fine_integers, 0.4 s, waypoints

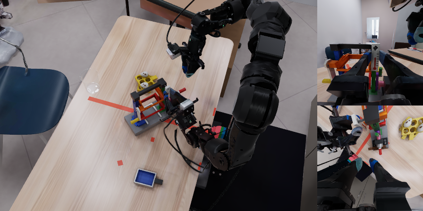R 222 -90 224, 8 37 -92, 60 -76 -25, 19. L 268 -10 188, 73 -58 36, -62 -79 0, 17. Camera 99 646 1151, 16 -52 -84, -95 -30 0
22152,-9044,22404,-26512,-8683,-2853,1922,26801,-1003,18766,14388,-4949,20991,1718

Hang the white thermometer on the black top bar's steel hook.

21947,-8979,22345,-26531,-8673,-2805,2044,27186,-1080,18599,14259,-5209,20870,0
